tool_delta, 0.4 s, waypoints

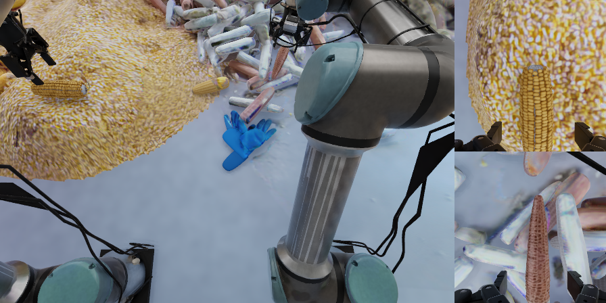R 227 645 699, 1 100 2, -93 1 36, 74. L -537 552 480, 13 97 -19, -4 20 98, 87. Camera 771, 1 92 39, 100 -1 0

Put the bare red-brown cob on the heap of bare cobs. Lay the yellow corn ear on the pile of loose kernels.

R499500439499500500513 L500500441500499499501
